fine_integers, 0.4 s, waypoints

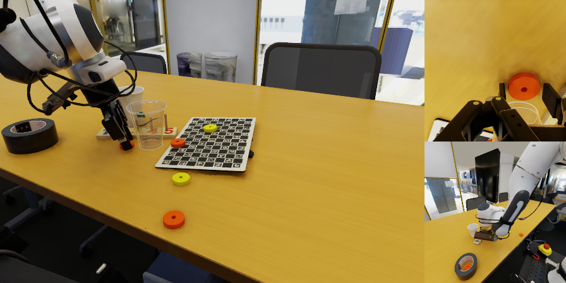R 510 71 15, 16 -24 -96, 84 54 0, 48. Camera -6 -369 332, 83 34 -44, 37 -93 -1
51037,7071,1546,13768,25261,-2030,4803

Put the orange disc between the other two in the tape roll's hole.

50978,7013,1708,13757,25236,-2090,793
